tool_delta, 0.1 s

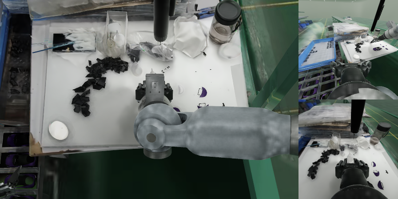R 12 944 380, 0 76 65, 100 0 0, 34. L -342 852 149, 21 59 78, 97 0 -26, 102. Camera 991, 0 94 33, 100 0 0

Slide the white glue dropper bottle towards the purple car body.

R492505498500499500493
